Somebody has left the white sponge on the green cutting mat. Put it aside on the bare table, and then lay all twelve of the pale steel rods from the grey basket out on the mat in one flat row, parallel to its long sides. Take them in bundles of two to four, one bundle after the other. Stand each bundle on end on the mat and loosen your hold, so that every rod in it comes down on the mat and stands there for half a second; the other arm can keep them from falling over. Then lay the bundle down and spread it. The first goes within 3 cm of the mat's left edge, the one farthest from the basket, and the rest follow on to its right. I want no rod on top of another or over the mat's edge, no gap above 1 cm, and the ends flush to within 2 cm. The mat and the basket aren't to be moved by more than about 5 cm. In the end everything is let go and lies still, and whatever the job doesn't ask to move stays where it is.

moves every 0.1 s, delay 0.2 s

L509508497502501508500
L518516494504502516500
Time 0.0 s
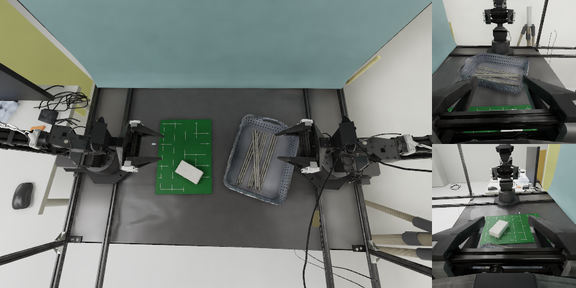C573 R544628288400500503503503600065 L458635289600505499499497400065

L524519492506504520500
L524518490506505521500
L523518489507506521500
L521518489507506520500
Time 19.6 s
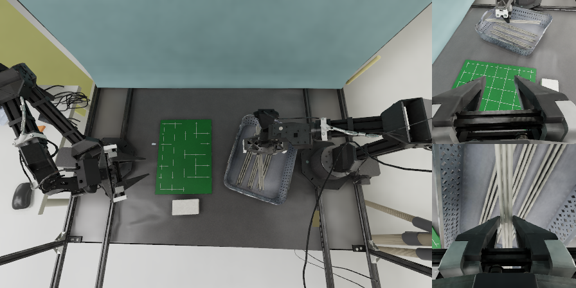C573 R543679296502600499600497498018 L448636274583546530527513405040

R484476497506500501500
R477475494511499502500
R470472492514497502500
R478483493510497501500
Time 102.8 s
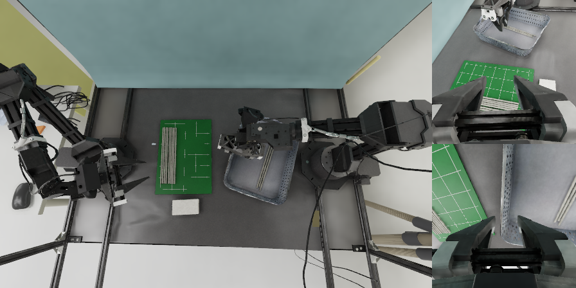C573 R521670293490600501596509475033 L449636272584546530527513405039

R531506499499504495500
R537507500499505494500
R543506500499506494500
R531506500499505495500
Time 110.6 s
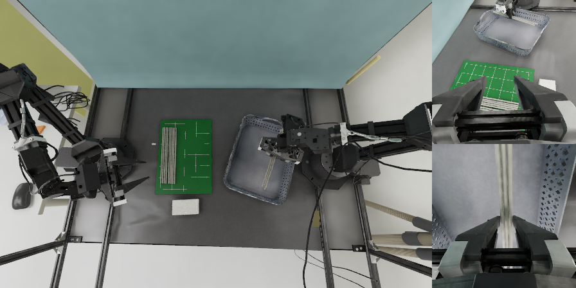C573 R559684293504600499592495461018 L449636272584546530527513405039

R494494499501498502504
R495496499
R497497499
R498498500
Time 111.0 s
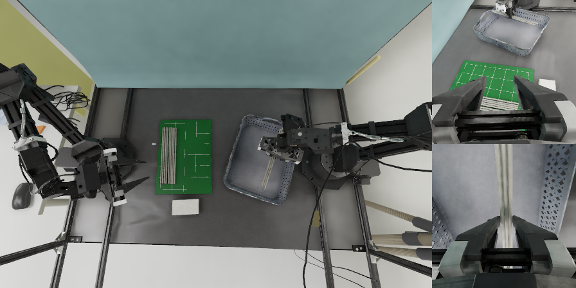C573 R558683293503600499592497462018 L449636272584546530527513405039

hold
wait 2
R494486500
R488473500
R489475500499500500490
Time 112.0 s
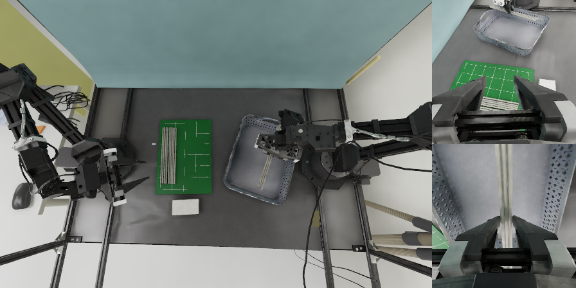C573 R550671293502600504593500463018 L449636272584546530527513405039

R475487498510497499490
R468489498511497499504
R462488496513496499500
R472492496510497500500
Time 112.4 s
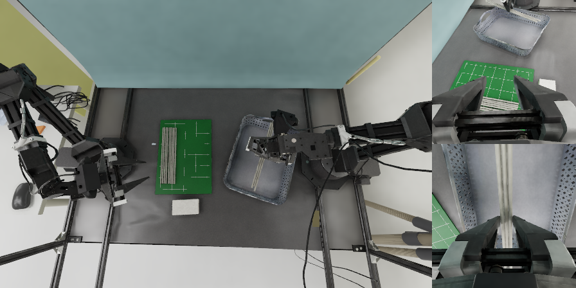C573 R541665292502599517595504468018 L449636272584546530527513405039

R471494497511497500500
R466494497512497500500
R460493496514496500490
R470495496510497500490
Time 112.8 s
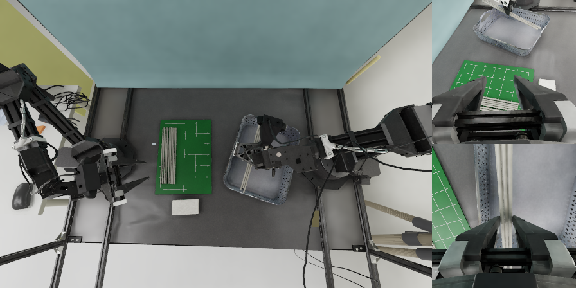C573 R530663290501595530596508473018 L449636272584546530527513405039

R470496497511497500504
R466496498512497500500
R460495497514496500500
R470495497510497500500
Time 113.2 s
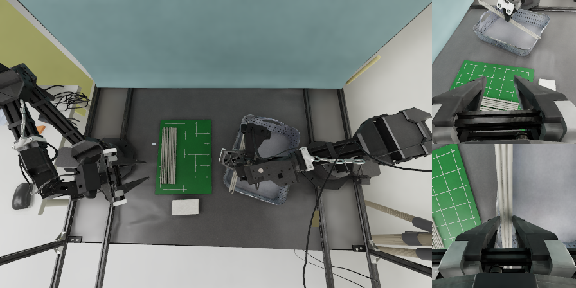C573 R518661288499591542597510479018 L449636272584546530527513405039

R470495497511497500500
R465495497512497501500
R459495496514496501500
R470495497511496501500
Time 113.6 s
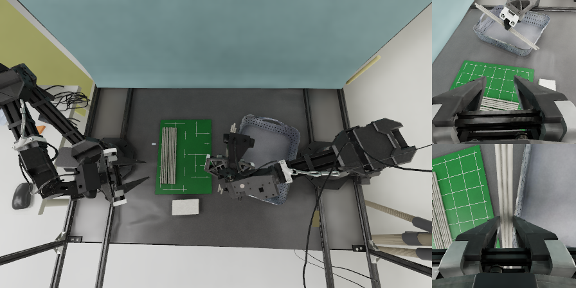C573 R506661286498584553598512484018 L449636272584546530527513405039

R470494497512496501500
R465494498515495501500
R466494498515495501500
R465494497517494500500
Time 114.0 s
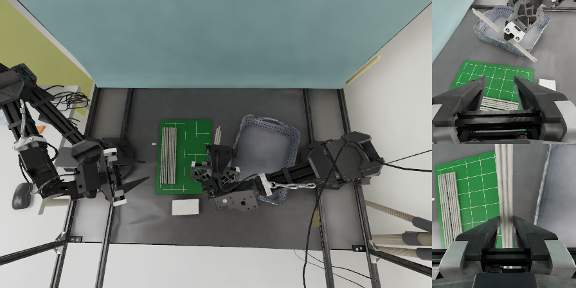C573 R494661284495576565599514491018 L449636272584546530527513405039

R463493497520494501500
R464492497522493501500
R467490496523493501500
R472489497523493502500
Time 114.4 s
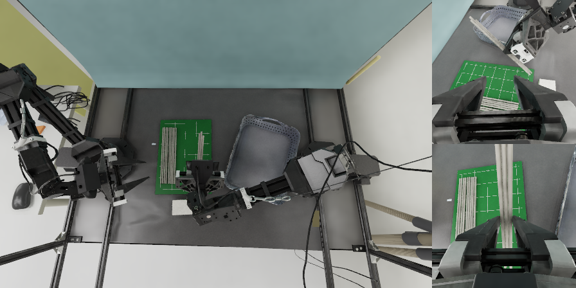C573 R482663282490561579599513502018 L449636272584546530527513405039

R476488499523493502500
R480487500523493502500
R483487500523493502500
R487486500523492502500
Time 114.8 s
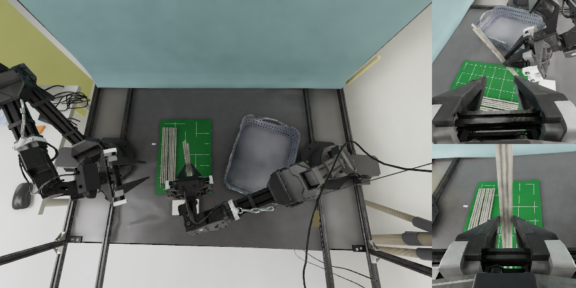C573 R473663281482539590598511515018 L449636272584546530527513405039

R490485500523492502500
R494487500523492502500 L507505502
R497488500523492501500 L515510505
R498488500523492501500 L525518511
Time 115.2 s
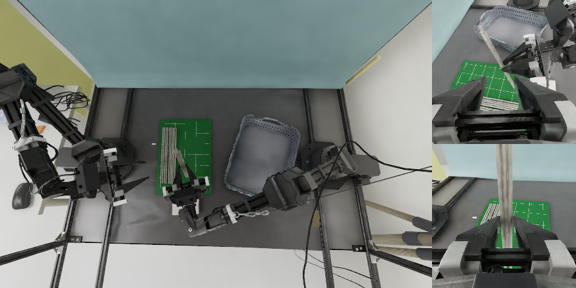C573 R469662281473514595596506526018 L449636271584546529526512404039

R499489500522492501500 L530524514
R500489500516495502500 L523520512
R500493500509497502500 L523520511
R500495501504499502500 L524521510
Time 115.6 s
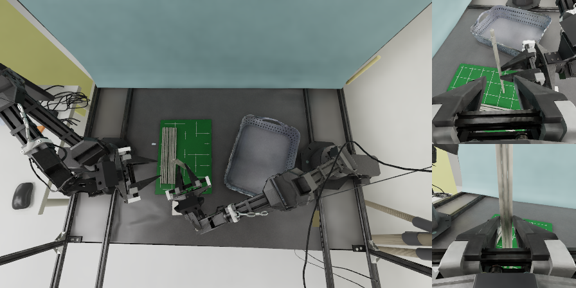C573 R469661281465492593594498535018 L458642274584546530527512405039

R500497501 L521520511
R500497502 L518517511
R500497502 L515515508
R500496502 L513514508
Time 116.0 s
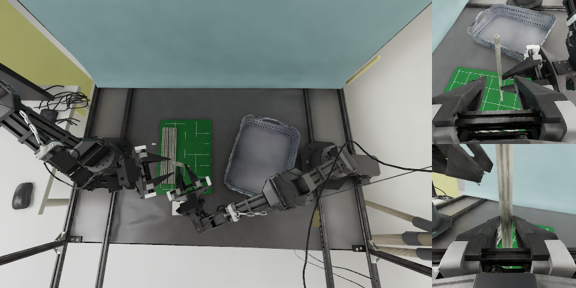C573 R468663281465490593594497535018 L466647277584546529527512404039

R500494502 L510512508
R500493502 L506509506
R500493503501500502490 L505507506500500500481
R500494503501500502504 L504507506500499500481
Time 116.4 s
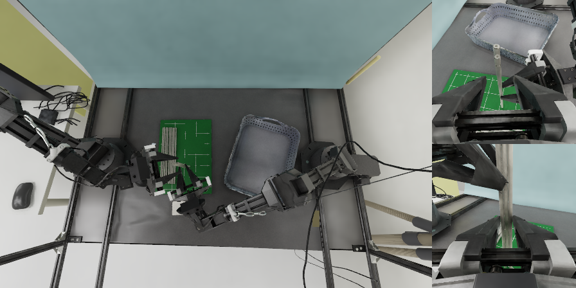C573 R469664281464490593593497535018 L470651278584546529526512404039

R500494503 L505507507500499500488
R500494503 L505508506
R500495503 L505508506
R500495503 L503506506
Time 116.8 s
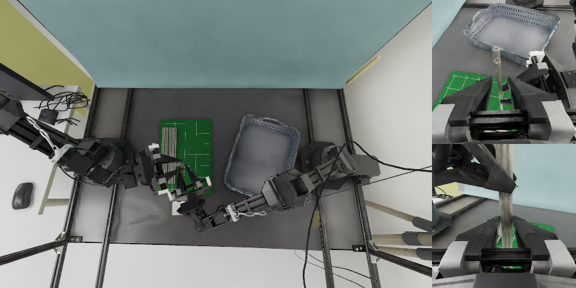C573 R469664280464490593593497535018 L473652279584545529526512404021

R500495503 L501504505
R500495503 L499502504
R499495503 L498502504
R499495503501500502490 L498501504
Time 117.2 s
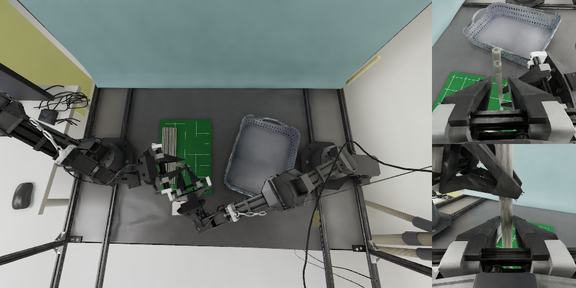C573 R469664280464489593593497535018 L474654279584545529526513404021

R500495502 L498501504
R500496503501500501504 L498501503
R501498502 L499501503
R501498502
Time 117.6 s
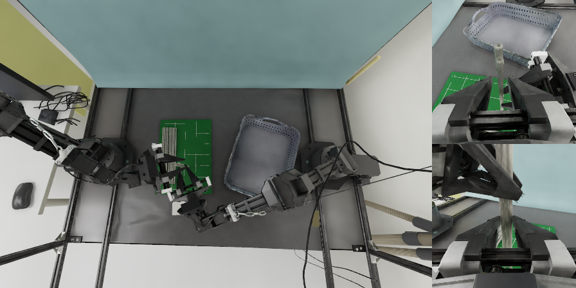C573 R468664281464488593593498536018 L474654280584546529526513404021

R500496501
R500496500
R500496500
R500496500
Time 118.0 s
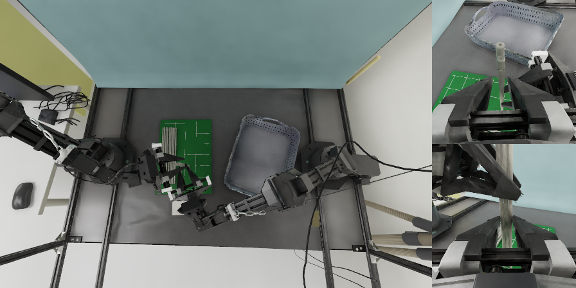C573 R468664281464488593593498536018 L474654280584546529527512404021

R500497500
R500497500
R500497500
R500497500
R500497500
R500497500
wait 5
L499500499500500500486
R500501500500500500490 L499500498500500501486
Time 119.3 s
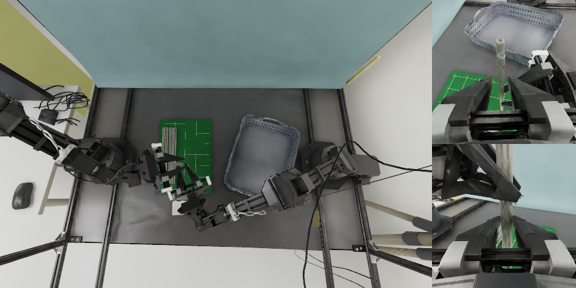C573 R468663281464488593593499536018 L474654280584546529527512404021

L499500498500500501493
R500501499500500499504 L499500498
L500499498
L500499498
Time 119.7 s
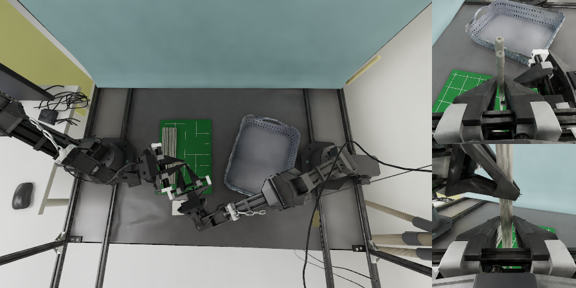C573 R468663281464488593593499536018 L473654280583546530528512405004

R500500499500500500490 L500499498
L500499497
R500500499499500500504 L501498498
L501498498
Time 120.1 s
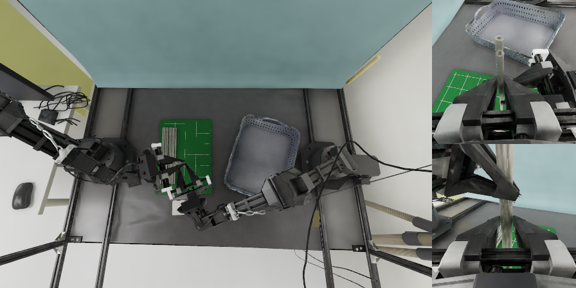C573 R468663281465488593593499536018 L473655280583547530528513405004

R500500499500500500490 L501498498
L501498498
R500500500500500500504
L501499499
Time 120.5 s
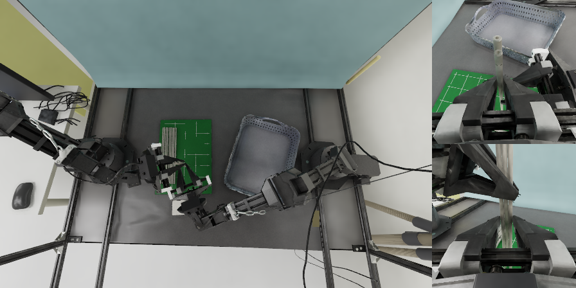C573 R469664281465488593594498535018 L473654280583547530527513405004

R500500500500500500490
hold
R500501500500500500509 L500502500
R500503500 L500503500
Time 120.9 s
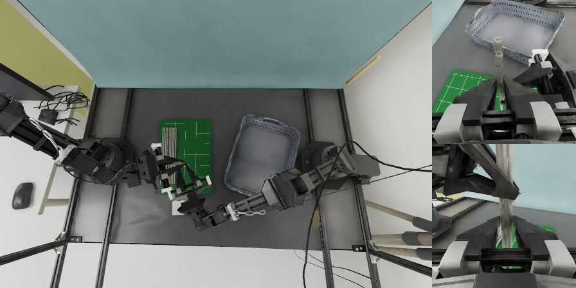C573 R469664281465488593593498535018 L473654280583546530527513405004

R500506500 L500506500
R499508501 L500509501
R499511502 L499512501
R499514502 L498514502
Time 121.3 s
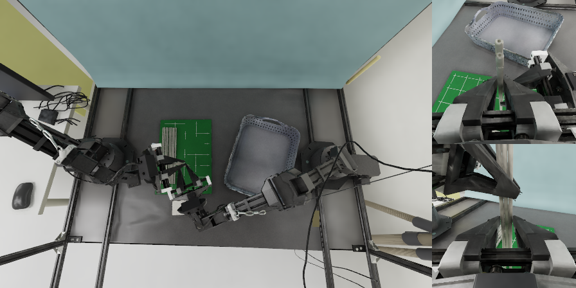C573 R469663281465488593593499536018 L474654280584545530528511405004

R500517503 L497516504
R499520503 L497517504
R499522503 L497517505
R499524503 L496516505
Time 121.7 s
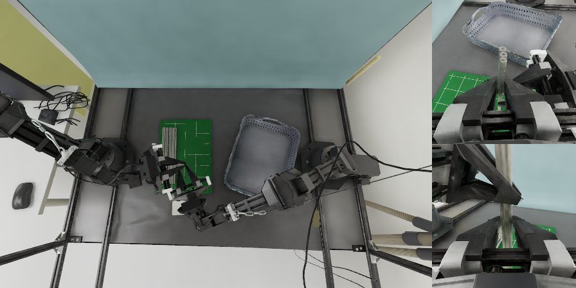C573 R468663281465488593593500536017 L474656279585545529527511404004

R500525503 L496515505
R500523503 L496514505
R500521503500500497514 L497512506501499502505
R500519503 L497510505501499502505
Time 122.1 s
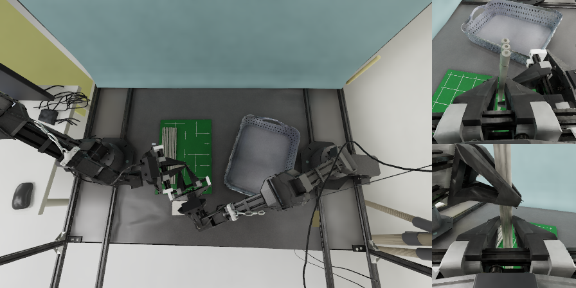C573 R468665281464487593593500536017 L474658279585545528526511404004

R501517503500500498496 L497510505
R501517503500500498495 L497509506
R501517503500500497495 L497509506
R501517503500500497500 L497507505
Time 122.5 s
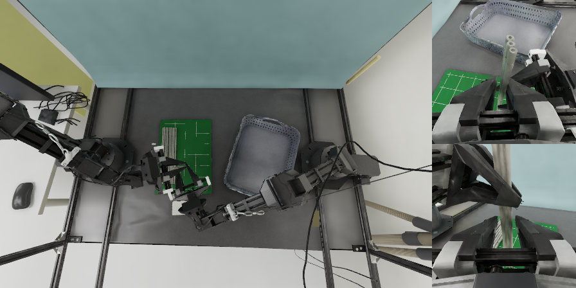C573 R468666281464488593593501536022 L474659279585545528526511404008

R501514503 L498504504
R501509503 L500501503
R501504502 L500501502
R500502501
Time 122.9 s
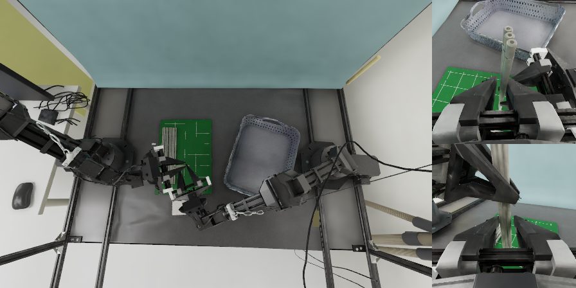C573 R468669281464489593593499536021 L473661280584546529526512404008

hold
hold
hold
hold
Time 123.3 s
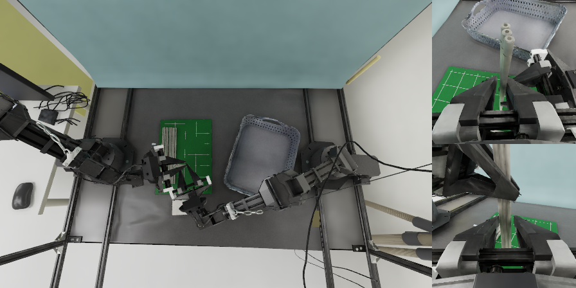C573 R468670282464489593593498536021 L473661280584546529527512404008

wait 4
R500499500500500500494
R500499500500500500494
R500500500500500500489
R500500500500500500490
R500500500500500500494
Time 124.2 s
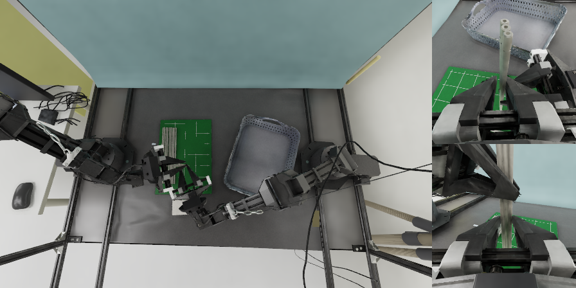C573 R468670282464489593593498536017 L473661280584546529527512404008

R500500500500500500494
R500500500500500500494 L500495499500500500514
R500500500500500500504 L500490498500500500514
R500494500 L489484495500500499508
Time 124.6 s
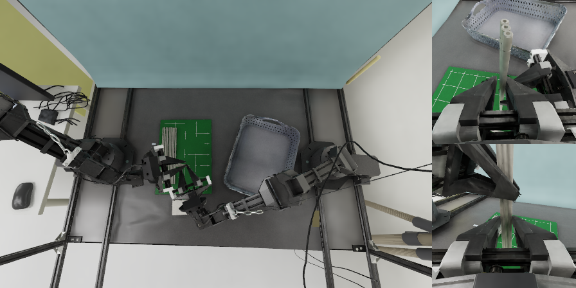C573 R468670282464489593593498536017 L473661281583547530527513405017

R500489500 L478477490
R500485500495500500500 L472471486499502498519
R500482501489500500500 L470470486500502499519
R500479500486500500500 L471471488499501500511
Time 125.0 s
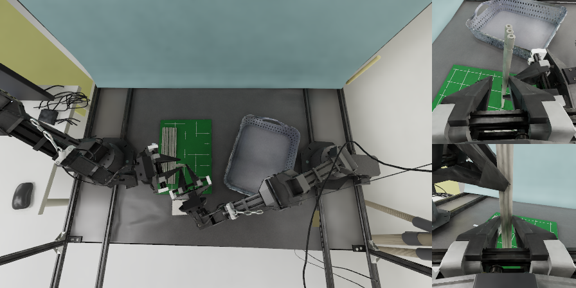C573 R468670282464490593593499536017 L467655279584546530527513405028

R499481501485500500500 L472469488
R499484501485500501500 L473466486
R499487502485500501500 L473466486
R498486504482500501500 L475469487
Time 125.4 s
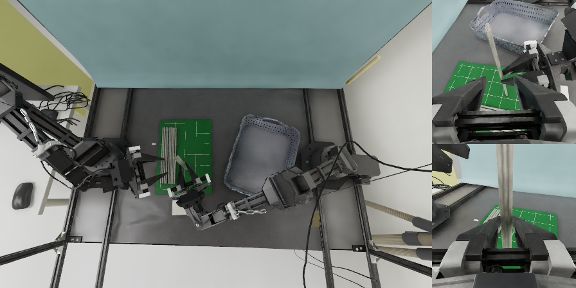C573 R468669283465509593594503535017 L456645275583546530527513405039

R497486507479500501500 L478472488
R496488509477500501500 L487481492
R496490510477500501500 L495489494
R496494510477500501500 L500494497
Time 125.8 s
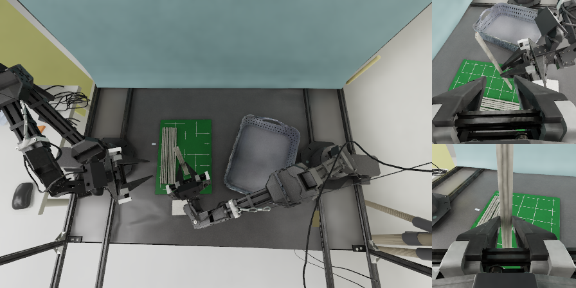C573 R467670285467533588594510532017 L449638272583546530527513405039

R495496510477499502500 L501494497
R495498510477499502500 L501494497
R495501511477499501500 L501495496
R496503511477500501500 L501497497
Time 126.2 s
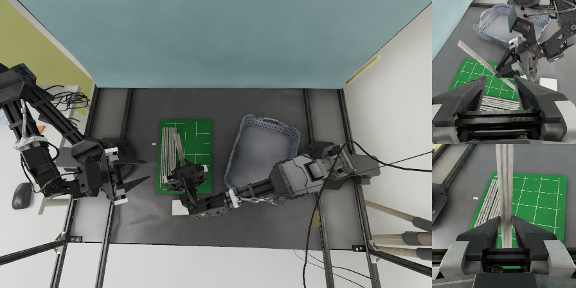C573 R466673288467554578595518527017 L449637272583546530527513405039

R496504511477500501500 L501498498
R495504510477499501500
R495504509477499501500
R495506507477499501500
